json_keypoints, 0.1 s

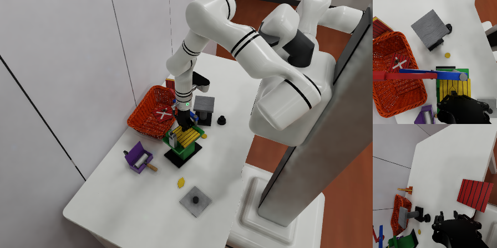R 35 -246 91, 75 3 -66, -64 -25 -73, 34. L 308 105 152, -1 0 -100, -94 35 1, 0. Camera 59 662 912, 25 -59 -77, -92 -39 0
{"right": {"points": [-54.3, -250.3, 171.1, 52.4, -239.4, 111.0, 18.2, -253.0, 71.8]}, "left": {"points": [308.7, 105.3, 272.2, 298.7, 109.0, 152.2, 317.4, 101.9, 152.1]}}

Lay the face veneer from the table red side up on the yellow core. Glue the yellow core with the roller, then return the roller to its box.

{"right": {"points": [-99.0, -250.6, 134.3, 8.4, -261.0, 75.2, -27.6, -266.5, 35.4]}, "left": {"points": [309.1, 105.2, 267.4, 299.1, 108.9, 147.4, 317.8, 101.8, 147.3]}}
